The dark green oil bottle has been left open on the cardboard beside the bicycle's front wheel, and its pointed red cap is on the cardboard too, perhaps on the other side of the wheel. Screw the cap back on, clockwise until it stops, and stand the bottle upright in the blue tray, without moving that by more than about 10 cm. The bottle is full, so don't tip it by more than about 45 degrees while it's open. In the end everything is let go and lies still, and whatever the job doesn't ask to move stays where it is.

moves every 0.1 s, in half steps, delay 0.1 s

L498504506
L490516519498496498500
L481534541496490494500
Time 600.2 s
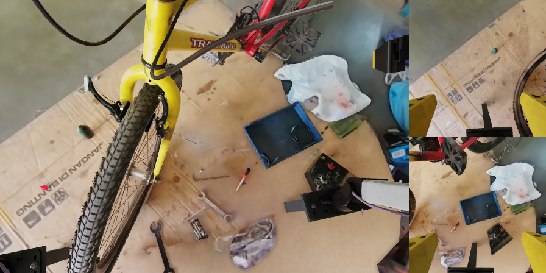C572 R611606333490588547598500520094 L366605286492588546599500516095

L468560568495484492500
L457586591493478489500
L449608606493472487500
L443628614495466488500
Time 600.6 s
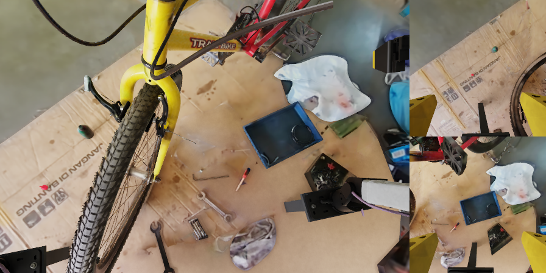C572 R611606333490588547598500520094 L362619296496592538597494524095

L443652616495460488500
L443674612495456488500
L446696602495452488500
L451716586495448490500
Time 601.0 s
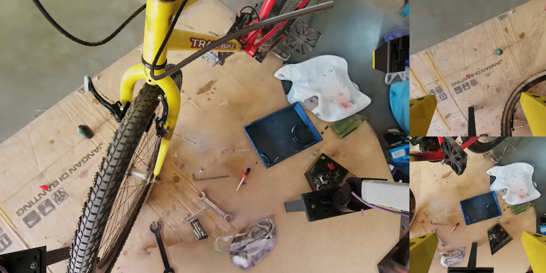C572 R611606333490588547598500520094 L354648311498596528590489543095

L461728565495446490500
L468736544495444492500
L478738518494444494500
L488734495494444496500
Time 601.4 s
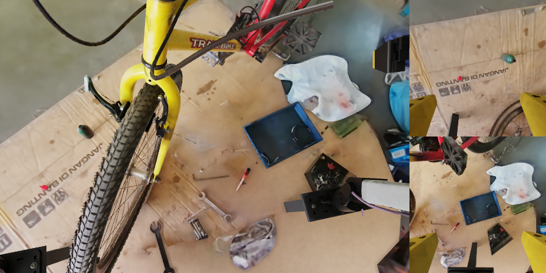C572 R611606333490588547598500520094 L351689314501599516575489565095

L498726470492444497500
L508710450492446499500
L513692435492448501500
L518670423494450504500
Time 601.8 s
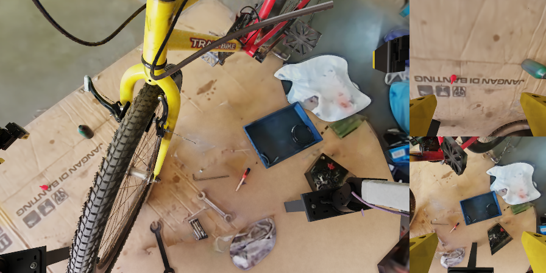C572 R611606333490588547598500520094 L355725303502600506556494583095

L523648418494454504500
L523624418494458506500
L520600423494462506500
L517578433496468506500
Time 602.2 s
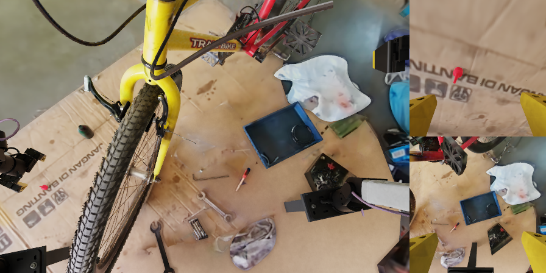C572 R611606333490588547598500520094 L360747288503600499538500593095

L512558447496476506500
L507538462498482506500
L502522476498488506500
L499512484498494504500
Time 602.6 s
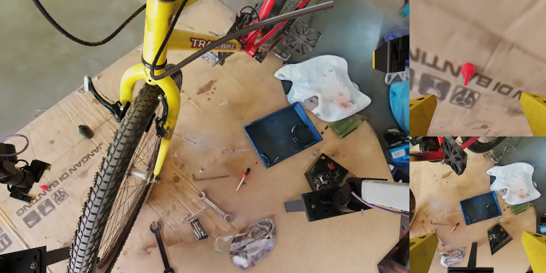C572 R611606333490588547598500520094 L362753282502600500529499596095

L499508484496496504500
L502508478492498501500
L504510474490498501500
L504510474490498501500
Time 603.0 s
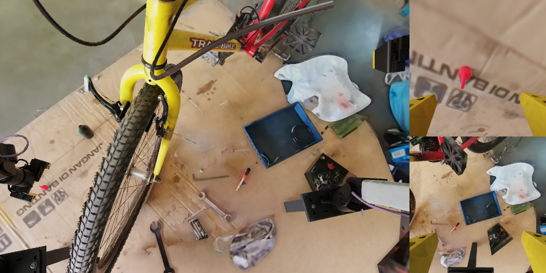C572 R611606333490588547598500520094 L361753284500600502528498596095

L506508474490498501500
L506506478492500499500
L505502486
L503502492
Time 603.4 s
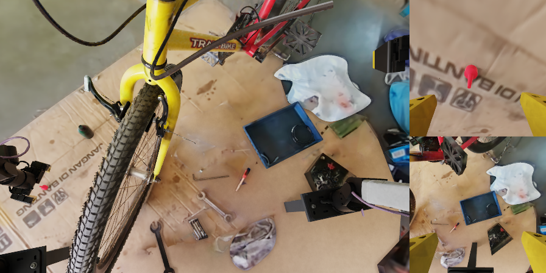C572 R611606333490588547598500520094 L362754281500600499527501596095

L502500494
hold
hold
hold
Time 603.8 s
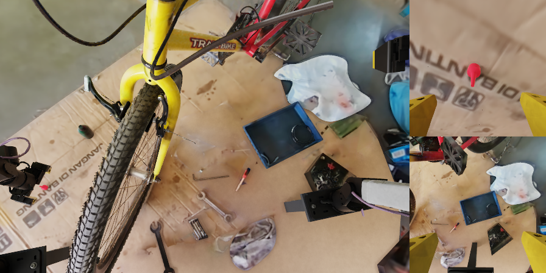C572 R611606333490588547598500520094 L362754280500600498527502596095

hold
hold
L496518502500500500460
L492534499500500500460
L488544501502500500466
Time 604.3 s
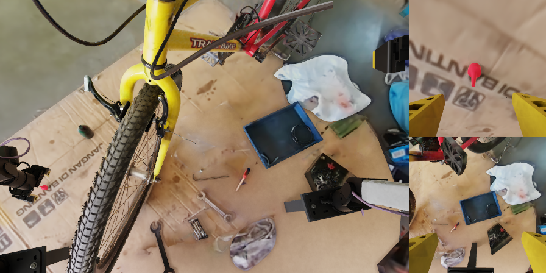C572 R611606333490588547598500520094 L362756280501600497527503596055

L488540503502500502486
L483524511506500502493
L481518517508500503500
L480516518508500503500
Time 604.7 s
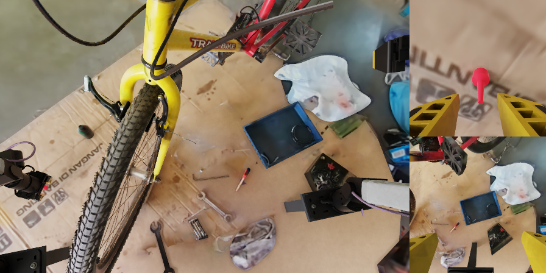C572 R611606333490588547598500520094 L362761278501600495528504596042

L483518515506498502500
L485518511
L485518509
L485518511506500502500
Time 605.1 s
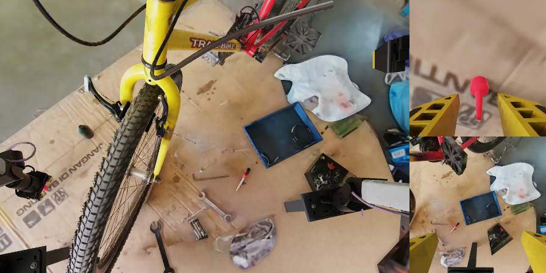C572 R611606333490588547598500520094 L361764278501600496527504596042

L485512513506500502500
L487506513506500502500
L487502513506500502500
L487502513506498502500
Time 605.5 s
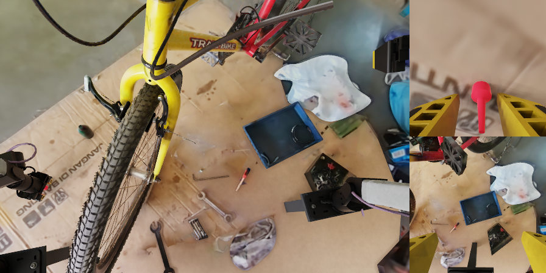C572 R611606333490588547598500520094 L361766278501600496528504596042

L487502513506498502500
L487502513506498502500
L489500511
L493500507
hold
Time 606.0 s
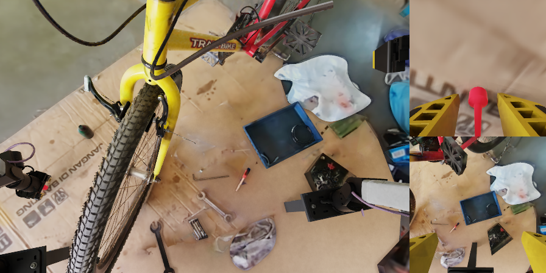C572 R611606333490588547598500520094 L359766280500600498527502596042

hold
hold
hold
L502500500500500500469
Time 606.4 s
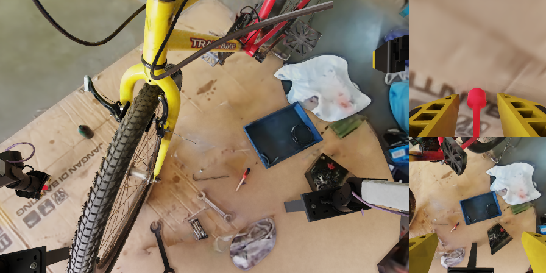C572 R611606333490588547598500520094 L359766280500600499527501596042

L502500500500500500469
L502500498500500500484
L502500498500500500493
L502500498498500500493
